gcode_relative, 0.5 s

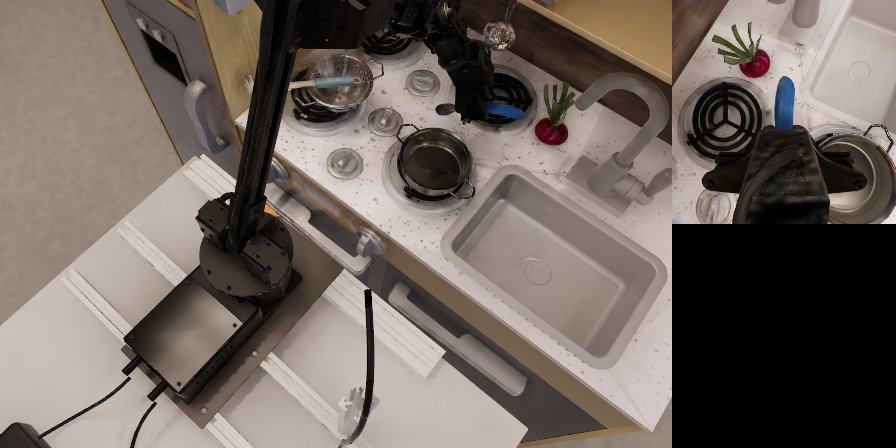R 366 -65 64, 23 -48 -84, -90 -44 0, 16. Camera -101 -211 660, 32 27 -91, 65 -76 0

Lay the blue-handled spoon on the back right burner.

G91 G1 X42.2 Y10.9 Z-19.7 A2.8 B-2.7 C19.2 S0.0
